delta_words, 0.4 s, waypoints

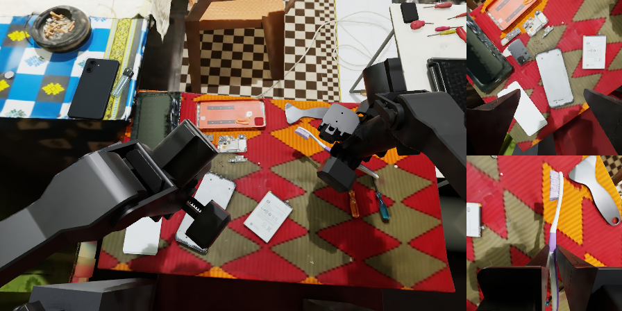R 213 612 228, -20 97 13, 57 1 82, 7. L -80 539 124, 17 96 22, 77 0 -63, 86. Camera 677, 0 94 34, 100 0 0

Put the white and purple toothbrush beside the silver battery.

R left 33 down 18 near 80 tipnear 1 cw 17 tipright 1 close 7 L right 0 open 1
